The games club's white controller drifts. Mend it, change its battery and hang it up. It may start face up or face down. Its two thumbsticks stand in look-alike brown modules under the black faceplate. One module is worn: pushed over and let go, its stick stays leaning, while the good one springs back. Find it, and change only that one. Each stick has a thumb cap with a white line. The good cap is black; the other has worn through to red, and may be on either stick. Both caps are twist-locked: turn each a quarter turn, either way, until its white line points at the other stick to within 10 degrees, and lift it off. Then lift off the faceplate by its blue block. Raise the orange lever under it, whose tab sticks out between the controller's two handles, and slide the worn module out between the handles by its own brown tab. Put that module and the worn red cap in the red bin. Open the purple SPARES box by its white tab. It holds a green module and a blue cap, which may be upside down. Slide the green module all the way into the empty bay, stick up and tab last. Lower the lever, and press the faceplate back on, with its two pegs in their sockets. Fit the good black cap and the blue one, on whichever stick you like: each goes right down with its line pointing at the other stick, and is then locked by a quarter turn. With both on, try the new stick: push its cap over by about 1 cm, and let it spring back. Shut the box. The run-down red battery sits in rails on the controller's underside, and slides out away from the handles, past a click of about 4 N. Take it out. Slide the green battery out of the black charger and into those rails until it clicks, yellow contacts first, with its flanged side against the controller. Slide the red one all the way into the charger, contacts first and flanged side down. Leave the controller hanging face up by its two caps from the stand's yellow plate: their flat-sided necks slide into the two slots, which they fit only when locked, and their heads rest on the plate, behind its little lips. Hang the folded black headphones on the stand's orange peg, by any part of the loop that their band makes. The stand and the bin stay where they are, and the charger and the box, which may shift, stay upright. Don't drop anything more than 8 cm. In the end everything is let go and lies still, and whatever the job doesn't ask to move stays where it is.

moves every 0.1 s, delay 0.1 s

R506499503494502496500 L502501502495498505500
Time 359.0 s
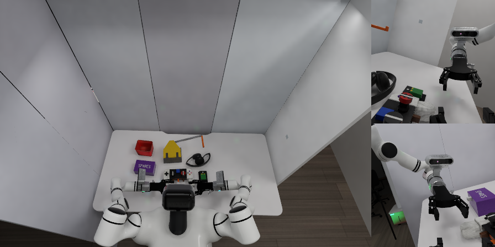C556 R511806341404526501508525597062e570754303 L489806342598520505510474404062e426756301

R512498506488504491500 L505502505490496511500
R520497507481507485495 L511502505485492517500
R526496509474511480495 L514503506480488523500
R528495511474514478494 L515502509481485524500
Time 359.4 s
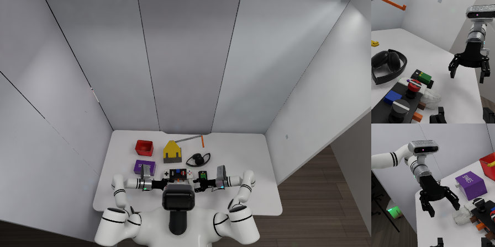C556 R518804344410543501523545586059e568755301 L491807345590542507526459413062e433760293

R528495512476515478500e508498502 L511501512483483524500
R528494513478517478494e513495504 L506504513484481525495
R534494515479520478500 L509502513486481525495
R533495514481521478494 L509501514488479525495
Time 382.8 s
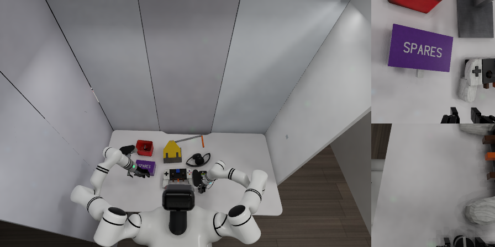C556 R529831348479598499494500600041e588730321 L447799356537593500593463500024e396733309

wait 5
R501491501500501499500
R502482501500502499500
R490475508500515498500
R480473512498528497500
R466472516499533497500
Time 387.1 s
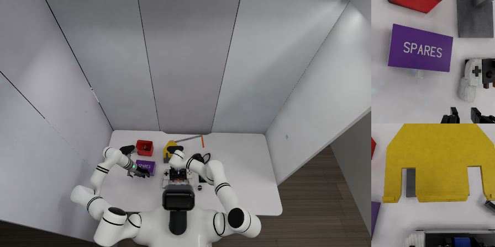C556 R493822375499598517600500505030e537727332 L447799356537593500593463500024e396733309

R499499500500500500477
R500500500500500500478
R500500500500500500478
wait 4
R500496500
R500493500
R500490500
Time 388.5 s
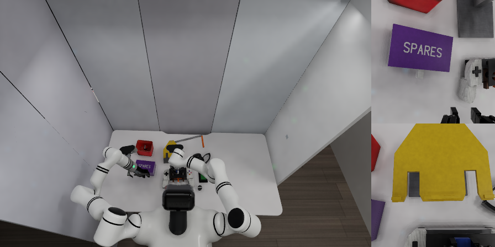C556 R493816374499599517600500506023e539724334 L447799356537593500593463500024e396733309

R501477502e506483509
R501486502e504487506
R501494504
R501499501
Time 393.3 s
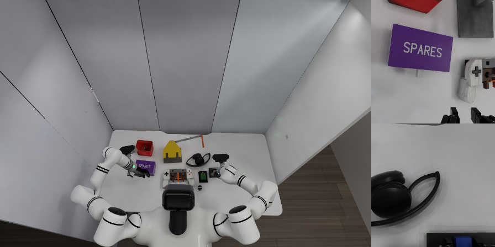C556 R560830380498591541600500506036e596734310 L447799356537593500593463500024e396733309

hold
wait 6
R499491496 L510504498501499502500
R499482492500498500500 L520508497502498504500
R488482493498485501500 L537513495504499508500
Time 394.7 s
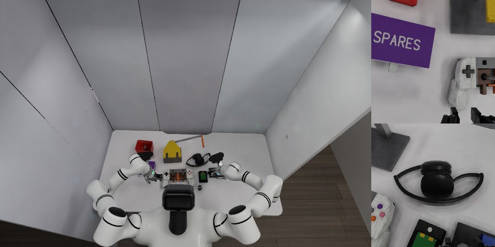C556 R550824375481592533591504541037e600725313 L464807353521597508598478504024e408740314

R458489498502465510500 L558517495506500511500e569514515
R471492499501479508500 L537509496504501506500e543507508
R467492497503478509500 L533507494503501504500
R458491494507466511500 L533512497504498508500
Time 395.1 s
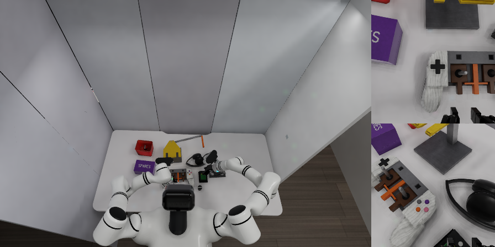C556 R535820374457588520556509582031e597725317 L485814351506598517600493505024e432744321

R454490492507467514494 L534509494503500506500
R455491492508470514494 L524505495502501503500e525490508
R466493493506479511500 L510503499e508487511
R475494495503488508500 L504499502
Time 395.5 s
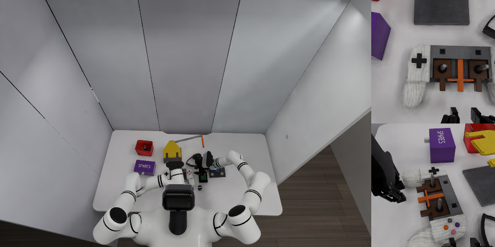C556 R520818372437578506512502599026e588732321 L495818349499598520600500506024e445743323

R488496498501494504500 L499499503
R494497500
R496497501
R497497501
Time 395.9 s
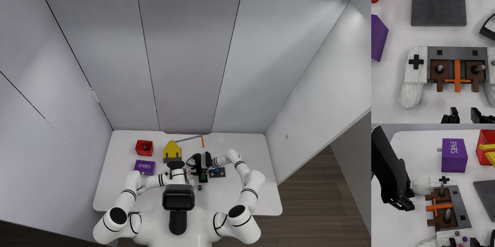C556 R516817371433574502504501600025e583733323 L495818350499598520600500506024e445741324

R497497501
R498497501
R498498501
hold
hold
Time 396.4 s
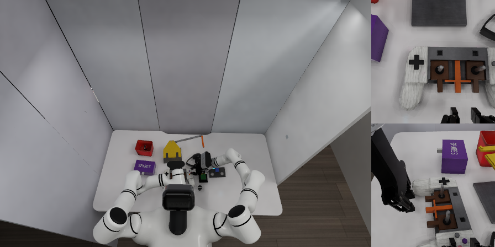C556 R516817371433574502504501600025e582733323 L495818350499598520600500506024e445741324

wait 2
R497506500 L499505508
R494512500 L498509516
R494509499 L498505512
R496504500500501500500 L500506509e498490508
R499504501 L501509510e499489509
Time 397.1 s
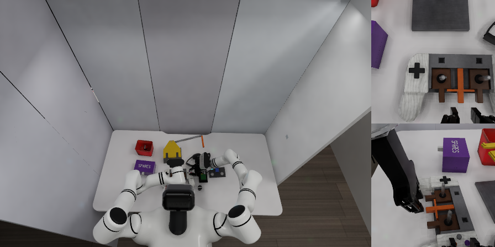C556 R514820372433574502504500600025e580735323 L495821354499598520600500506024e445740325

R500505499 L499507513
R501505499 L499506510
R501504500 L500505506
R500503500 L501505503e500493505
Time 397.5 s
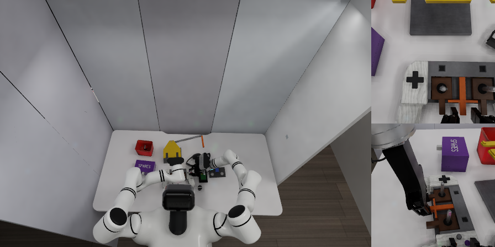C556 R514821372433574503505500600025e579735323 L494824358499598521600500506024e445737327

R500502500 L502505501e500492506
R500502500 L500504503
R500502500 L500505502
R500503500 L500506501
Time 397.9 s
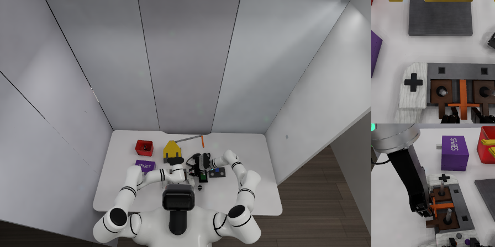C556 R514822372433574503505500600025e578735323 L494826359499598521600500506024e445736329

R501503500 L501505500
R501502499 L500502499e500495503
R501502499 Le499495504
R501503499 L501499501500501500494
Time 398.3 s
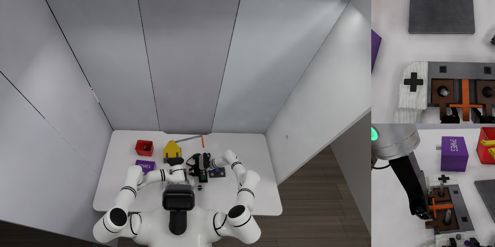C556 R513822372433574503505500600025e578736324 L494827359498598520600500506024e446735329

R502503499 L502499500500501500494
R502502499 L501500500500500500488
R502502499 L501500499500500500490
R502502499 L500500500500500500492
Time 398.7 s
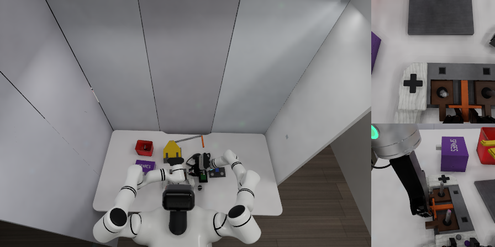C556 R513822372432574503505500600024e578736324 L494827359499598520600500506015e446735329

R502502499 L500500500500500500494
R502502499 L500500500500500500495
R502502499 L500500500500500500495
R502502499 L500500500500500500504
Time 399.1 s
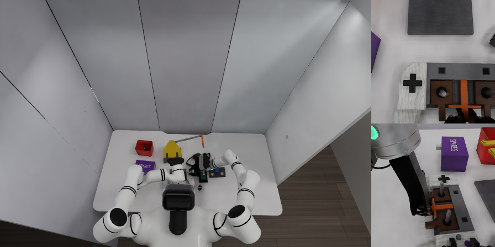C556 R513822372432574503505500600024e578736324 L494827359499598520600500506010e446735329

R502502499
R502502499
R502502499
R502502499
R502502499
R502502499
R502502499
R502502499
R502502499
R502502499
R502502499
R502502499
R502502499 L500495500500500500508
R502502499 L500490501
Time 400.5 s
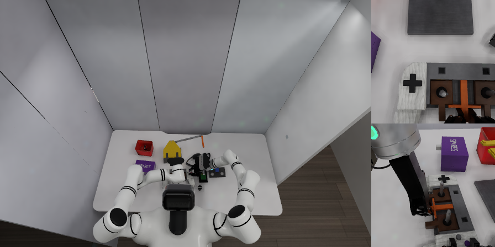C556 R513822372432574503505500600024e578736324 L494827359499598520600500506010e446734329

R502502499 L499487504
R502502499 L499487505
R502502499 L499488507
R502502499 L500488508e499487508
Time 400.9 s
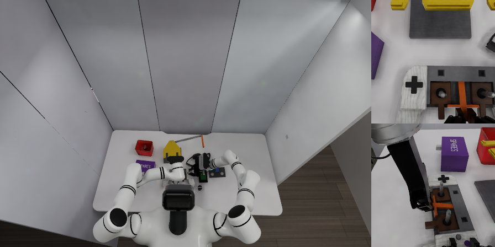C556 R513822372432574503505500600024e578736324 L494823360499598520600500506010e445732331

R502502499 L500489510e499486508
R502502499 L499489512
R502502499 L499490513
R502502499 L500491514
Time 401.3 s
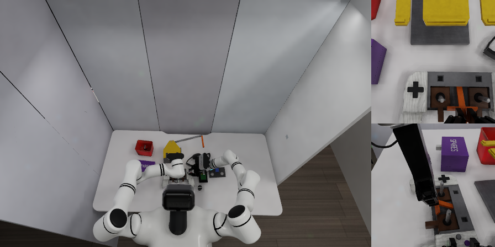C556 R513822372432574503505500600024e578736324 L494819363499598519600500506010e445728333

R502502499 L500494510501500500514
R502502499 L501497506501500499512
R502502500 L500499501501500499508
R502502500 L500500500
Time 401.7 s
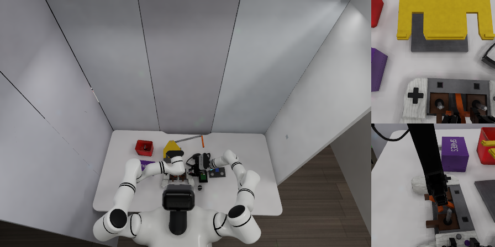C556 R513822372432574503505500600024e578736324 L494817366499598520600500506021e445727334

R502502499
R502502499
R502502500
R502502500
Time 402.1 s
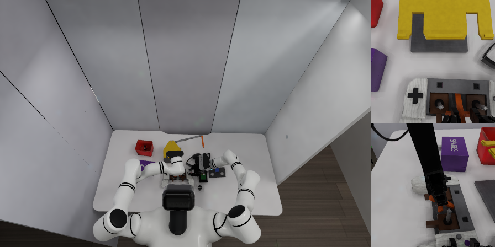C556 R513822372432574503505500600024e578736324 L494817366499598521600500506022e445727334

R502502499
R502502499
R502502500
R502502500
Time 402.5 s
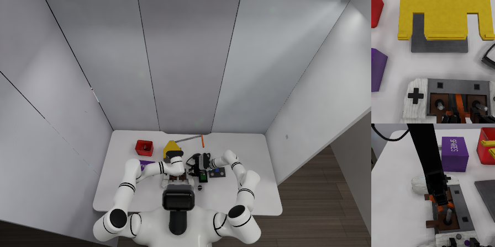C556 R513822372432574503505500600024e578736324 L494817366499598521600500506022e445727334

R502502499
R502502499
R502502500
R502502500
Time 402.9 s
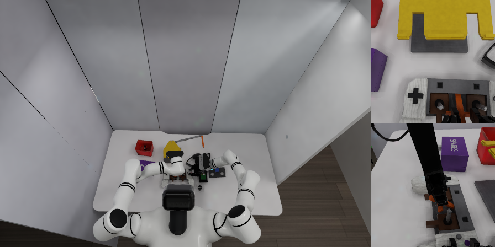C556 R513822372432574503505500600024e578736324 L494817366499598521600499506022e445727334

R502502499
R502502499
R502502500
R502502500 L500498493
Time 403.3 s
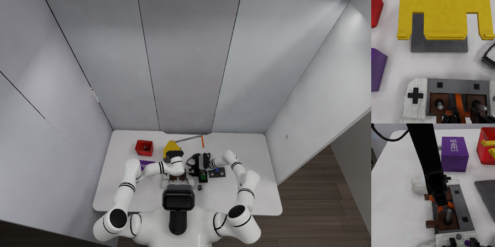C556 R513822372432574503505500600024e578736324 L494817366499598521600499506022e445727334

R502502499 L501495485
R502502499 L505498481
R502502500 L510501481
R502502500 L518505479
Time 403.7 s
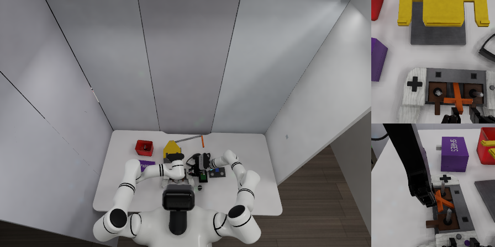C556 R513822372432574503505500600024e578736324 L495816361499598521600499506022e444728334

R502502499 L522507480
R502502499 L517507486
R502502500 L511505491e514495500
R502502500 L505502497e508493502
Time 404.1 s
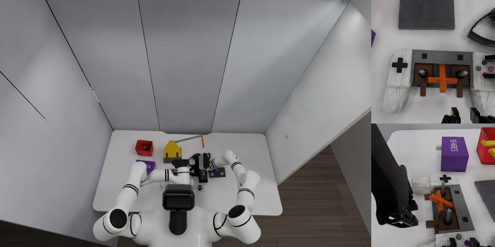C556 R513822372432574503505500600024e578736324 L502819352499598521600499506022e451730332

R502502499 L502499500
R502502499 L499499503
R502502500 L499499502
R502502500
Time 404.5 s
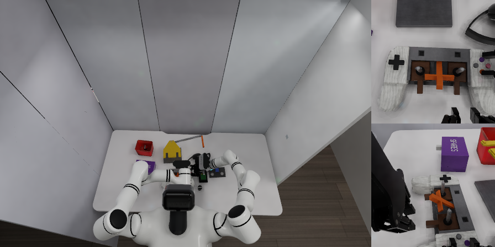C556 R513822372432574503505500600024e578736324 L504819352500598521600499506022e452728332

R502502499
R502502499
R502502500
R502502500
R502502499
R502502499
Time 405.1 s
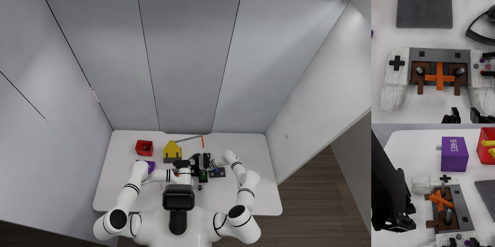C556 R513822372432574503505500600024e578736324 L503819352499598521600499506022e452728332

R502502500
R502502500
R502502499 L499504507500501501500
R502502499 L498508515
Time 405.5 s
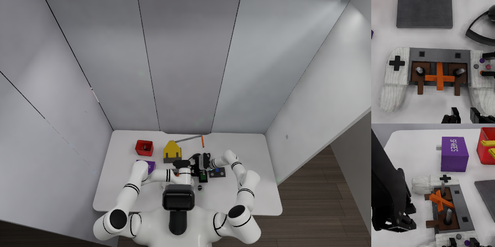C556 R513822372432574503505500600024e578736324 L503819353499598521600500505022e452728332

R502502500 L499510514500501499500
R502502500 L500509510
R502502499 L498509508e503496502
R502502499 L499508506499500500500e504494502
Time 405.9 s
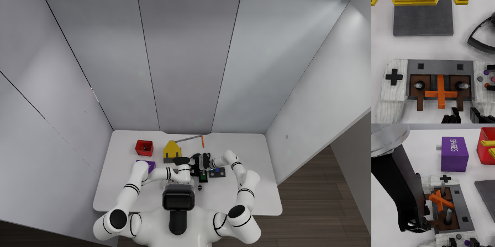C556 R513822372432574503505500600024e578736324 L502823358499598521600500504022e453728332

R502502500 L501504505
R502502500 L500504503
R502502499 L500505502
R502502499 L501507501
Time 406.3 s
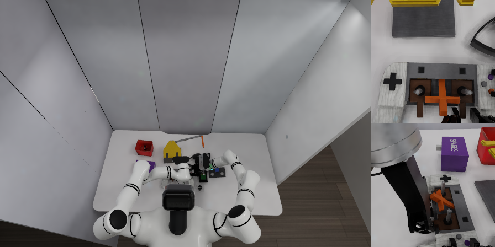C556 R513822372432574503505500600024e578736324 L502824360500598520600500504022e453727332

R502502500 L501507500
R502502500 L500507500e504497501
R502502499 L500505499e503496501
R502502499
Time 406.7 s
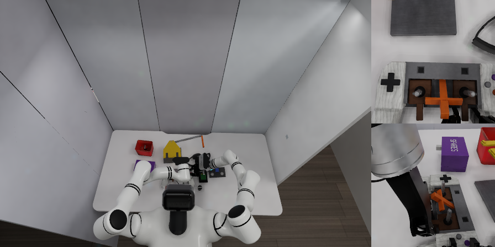C556 R513822372432574503505500600024e578736324 L502827360499598520600500504022e454727332

R502502500 L501500500500501500478
R502502500 L500500500500501500478
R502502499 L500500500500500500490
R502502499 L500500500500500500492
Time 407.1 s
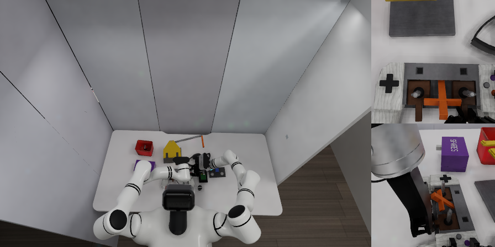C556 R513822372432574503505500600024e578736324 L502827360500598520600500503009e455727332

R502502500 L500500500500500500492
R502502500 L500500500500500500492
R502502499
R502502499
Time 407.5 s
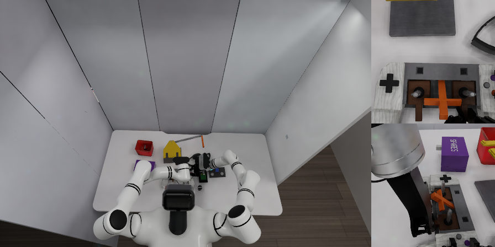C556 R513822372432574503505500600024e578736324 L502827360500598520600500504009e455727332

R502502500
R502502500
R502502499
R502502499
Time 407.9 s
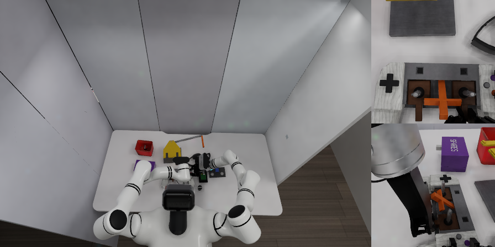C556 R513822372432574503505500600024e578736324 L502827360500598520600500504009e455727332

R502502500
R502502500
R502502499
R502502499
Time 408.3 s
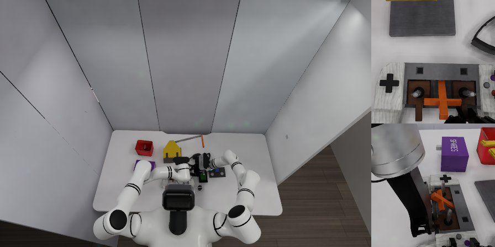C556 R513822372432574503505500600024e578736324 L502827360500598520600500504009e455727332

R502502500
R502502500
R502502499
R502502499 L500500497500500500507
R502502500 L500501494
R502502500 L500501491
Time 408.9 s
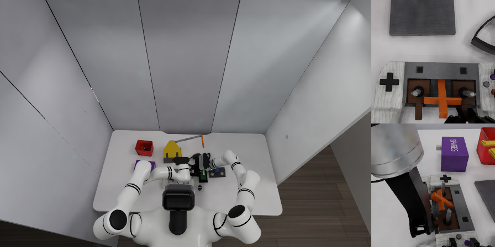C556 R513822372432574503505500600024e578736324 L502827360500598520600500504010e454727332

R502502499 L500500489
R502502499 L500500488
R502502500 L500501489
R502502500 L500501490e502494502
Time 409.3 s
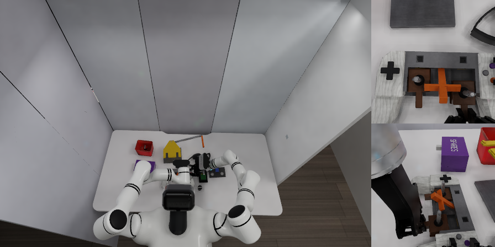C556 R513822372432574503505500600024e578736324 L503827355500598520600500504010e454727332

R502502499 L500500491e502493503
R502502499 L501499491
R502502500 L500499496
R502502500 L500500497
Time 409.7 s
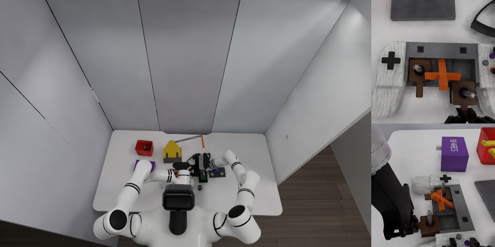C556 R513822372432574503505500600024e578736324 L503827352500598520600500504010e454726333

R502502499 L500500496
R502502499 L500500494
R502502500 L500501493
R502502500 L500501496e503495501
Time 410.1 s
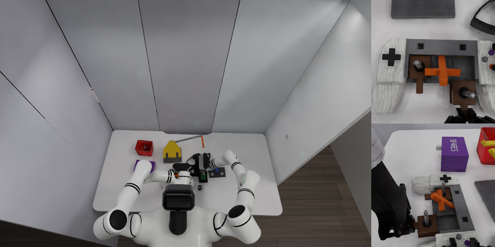C556 R513822372432574503505500600024e578736324 L503827350500598520600500504010e454726333

R502502499 L500500498e503495502
R502502499 L501499500
R502502500
R502502500
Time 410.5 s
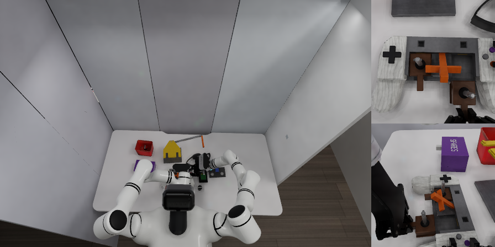C556 R513822372432574503505500600024e578736324 L503827350499598520600500504010e455725333

R502502499
R502502499
R502502500
R502502500
R502502499
R502502499
R502502500
R502502500
R503497499 L500500500500500500514
R504493499 L500500500500500500513
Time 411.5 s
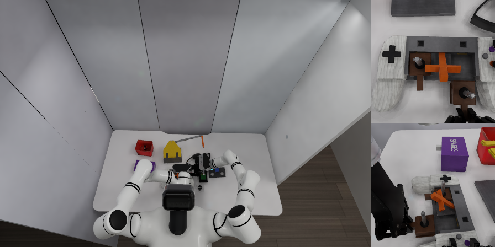C556 R513822372433574503505500600024e578736324 L503827349500598520600500503012e455725333

R504491500501499499500 L500500500500500500508
R501492502
R501493502
R501493501
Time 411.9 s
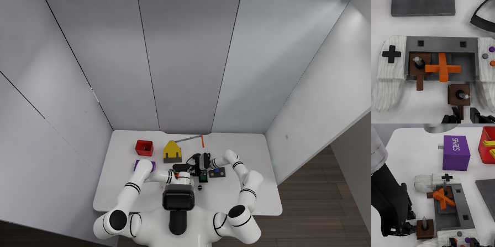C556 R515820371434575503504500600024e581734323 L503827349500598520600500503022e455725333

R500491501
R500491501
R500491501
R500494501
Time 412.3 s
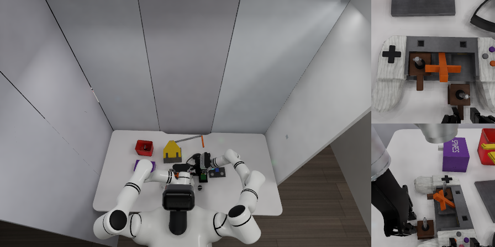C556 R515818371434575503504500600024e583734322 L503827349500598520600500503022e455725333

R499496502
R498497501
R498497501
R498497502
R498496502
R498497501
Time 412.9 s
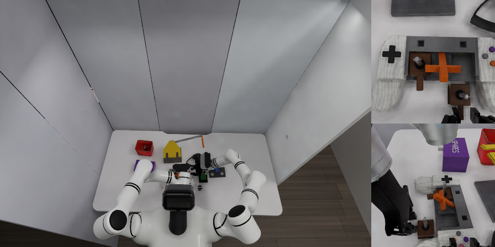C556 R516817371434575503504500600024e584733322 L503827349500598520600500503022e455725333

R498497501
R499498501
hold
hold
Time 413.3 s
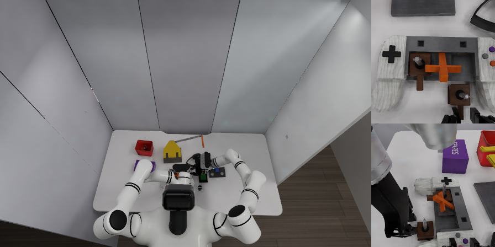C556 R515817371434575503504500600024e584733322 L503827349500598520600500503022e455725333

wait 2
L500504498
L500508496
L500508496
L501507498
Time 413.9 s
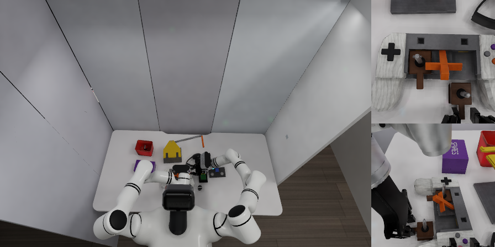C556 R515816371434575503504500600024e584733322 L503829349500598520600500503022e455726333

L500507499501501500500
L500507498
L501507498
L501507499
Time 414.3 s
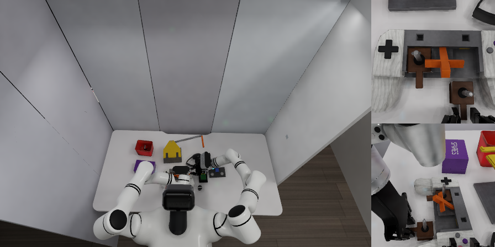C556 R515816371434575503504500600024e584733322 L503832348500598521600500502022e455727332

L500506500
L500504499
hold
hold
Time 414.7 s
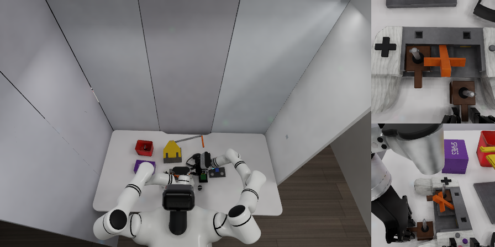C556 R515816371434575503504500600024e584733322 L503833348500598521600500502022e455728331

L500500500500500500478
L500500500500500500478
L500500500500500500490
L500500500500500500492
